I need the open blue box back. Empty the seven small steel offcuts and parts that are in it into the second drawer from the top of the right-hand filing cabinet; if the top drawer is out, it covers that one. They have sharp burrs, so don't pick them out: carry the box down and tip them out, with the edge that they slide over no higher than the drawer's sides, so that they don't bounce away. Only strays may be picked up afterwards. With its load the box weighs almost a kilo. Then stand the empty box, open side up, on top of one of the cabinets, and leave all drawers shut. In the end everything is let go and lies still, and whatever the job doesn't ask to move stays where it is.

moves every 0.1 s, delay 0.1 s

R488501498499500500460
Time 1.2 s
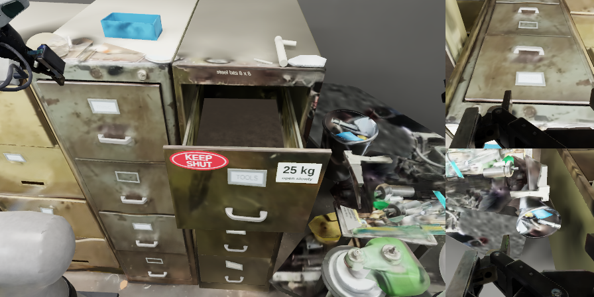C542 R627582382501588547400498505088e608539233 L404578390503587548400503500088e416538240

R475502496498500500460
R454503491497500500460
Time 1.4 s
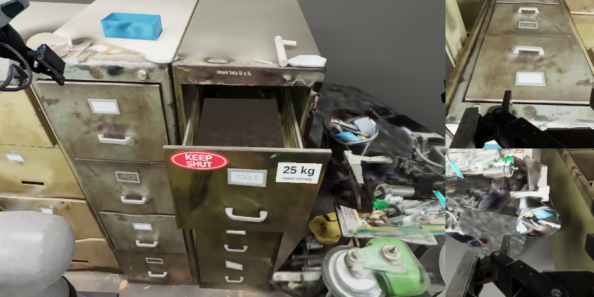C542 R626582382501588547400498505080e608539233 L404578390503587548400503500088e416538240

R437504486496501500460
R427505481497501499460
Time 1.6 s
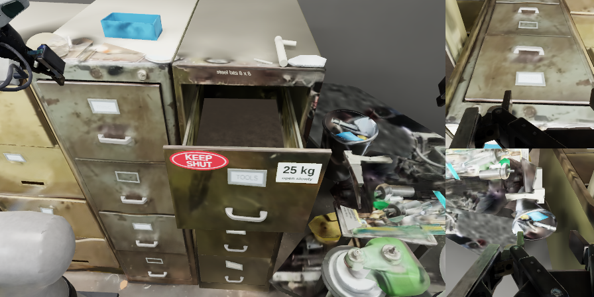C542 R620583381500589545400498505052e609539233 L404578390503587548400503500088e416538240

R424505476498501499460
R425506472499501499462
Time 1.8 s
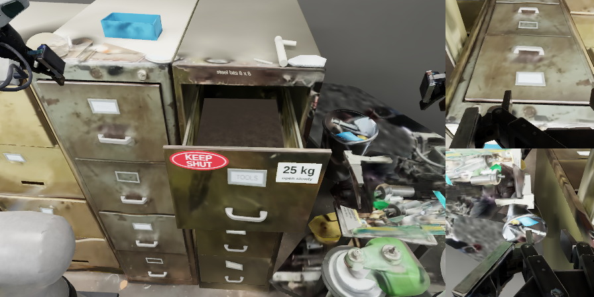C542 R609584380501591542400499505030e609539233 L404578390503587548400503500088e416538240

R427507469500501500477
R430509468500501500492
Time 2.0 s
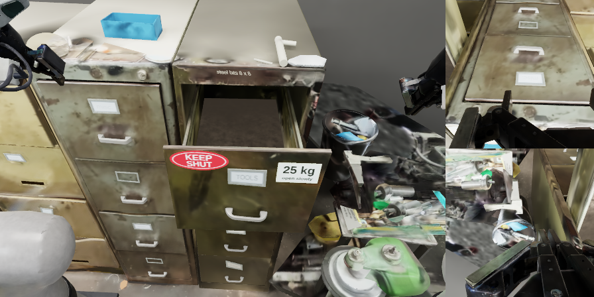C542 R596586377502591541400500505004e610540232 L404578390503587548400503500088e416538240

R432511467
R433514467
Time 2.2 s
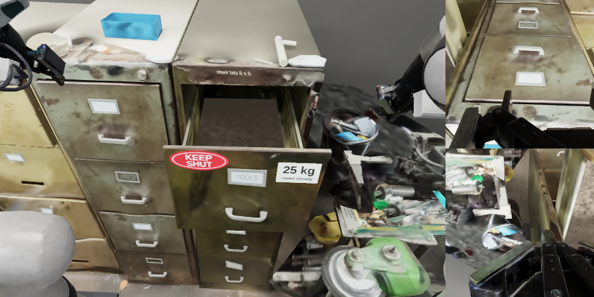C542 R585587373502591540400500504000e611542231 L404578390503587548400503500088e416538240

R435517467
R437522468
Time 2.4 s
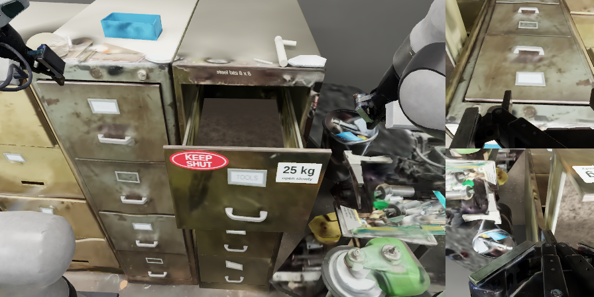C542 R574590369502592540400500504000e613543230 L404578390503587548400503500088e416538240

R440527470501501499500
R444535476
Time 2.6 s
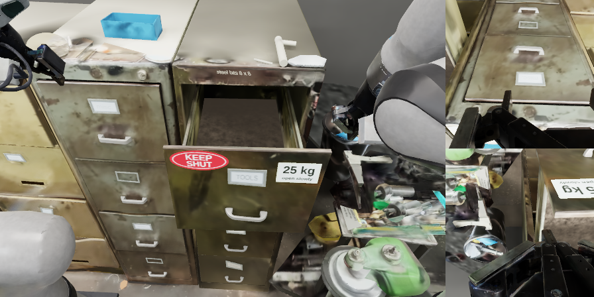C542 R564593364502591540400500504000e614544229 L404578390503587548400503500088e416538240

R447542482
R455545489
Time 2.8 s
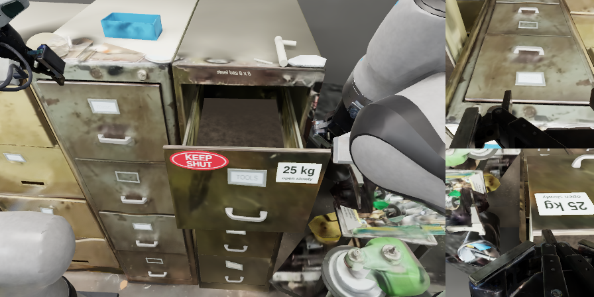C542 R555598360503591541400502505000e614544229 L404578390503587548400503500088e416538240

R462545493500501502500
R473539501501501502500e487485513
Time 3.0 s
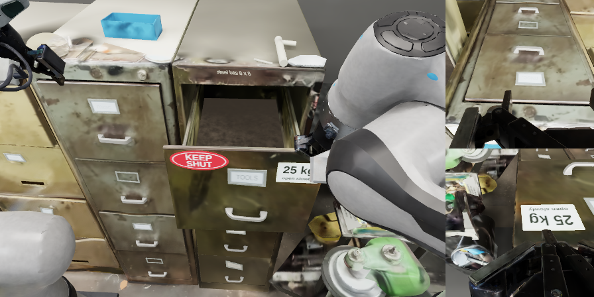C542 R549605358504591542400502505000e612543230 L404578390503587548400503500088e416538240

R480534508502500502500
R489525516503501502500
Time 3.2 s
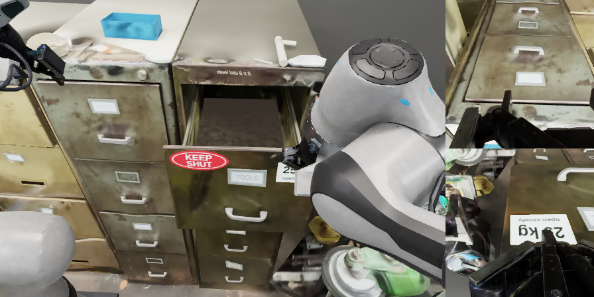C542 R544610357504590543400502504000e611540232 L404578390503587548400503500088e416538240

R496518522504501502500
R499511523504502502500
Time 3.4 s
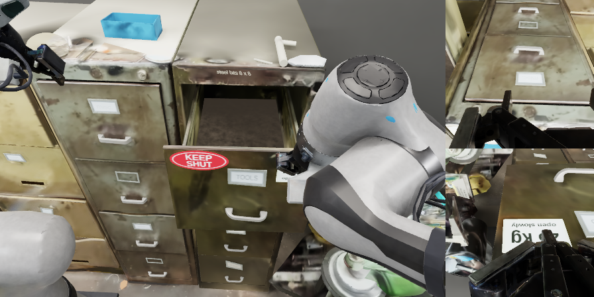C542 R543614359503589545400501504000e609538233 L404578390503587548400503500088e416538240

R500507521504502501500
R500504518503501501500
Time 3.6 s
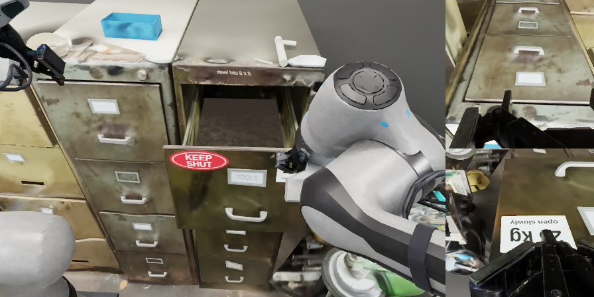C542 R543616362503589546400501504000e606537235 L404578390503587548400503500088e416538240

R499502517504501501500
R500501517504500500500
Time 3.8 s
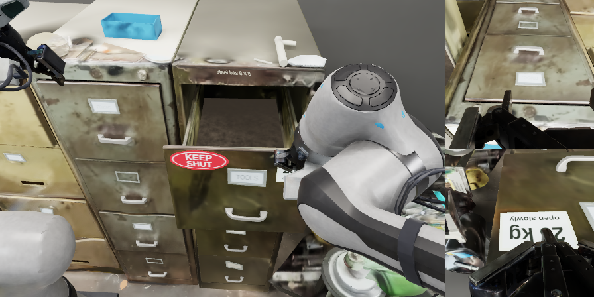C542 R543616365503588547400500505000e605536236 L404578390503587548400503500088e416538240

R500501518504500500500
R501499522505501500500
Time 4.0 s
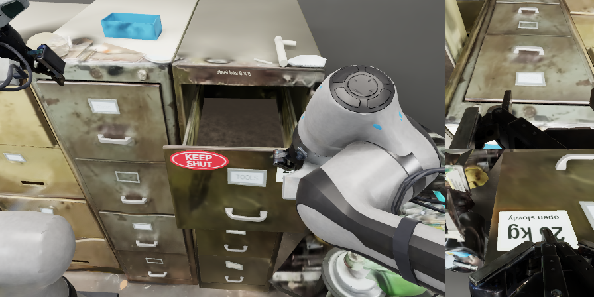C542 R542617365503588548400500505000e604536236 L404578390503587548400503500088e416538240

R502498527505501500500e477498506
R503497533506501501500
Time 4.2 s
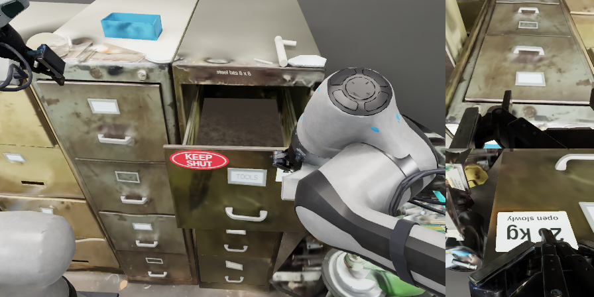C542 R542617366503587549400501504000e603535237 L404578390503587548400503500088e416538240

R504497537507501501500
R504497545508500500500
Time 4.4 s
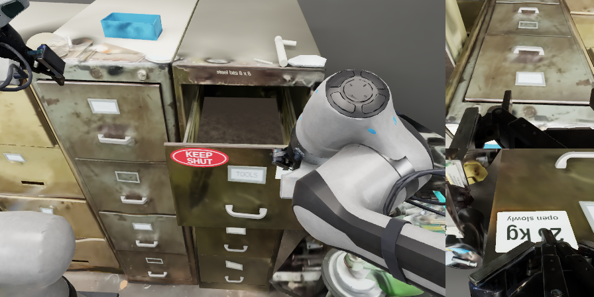C542 R542617368503586551400500505000e601535237 L404578390503587548400503500088e416538240

R504496552510500500500
R505496566512500499500
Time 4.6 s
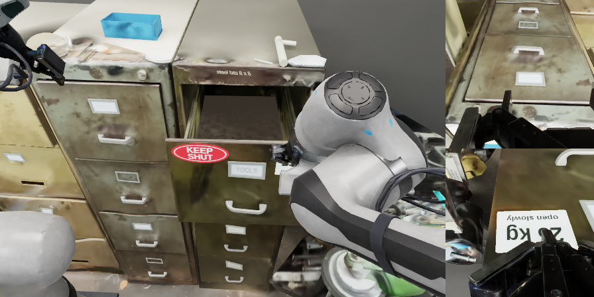C542 R542617372503584554400500505000e597534239 L404578390503587548400503500088e416538240

R505496577515500499500
R506495587516500498500
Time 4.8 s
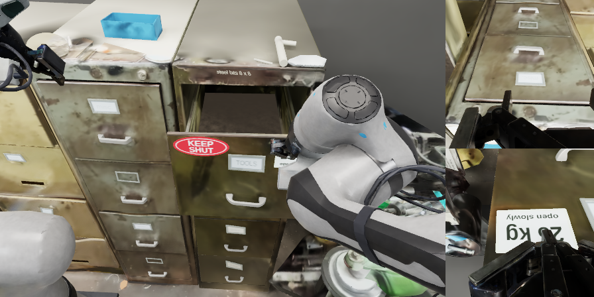C542 R542618380502581559400499505000e592533242 L404578390503587548400503500088e416538240

R506494593515500498500
R506494593510501499500
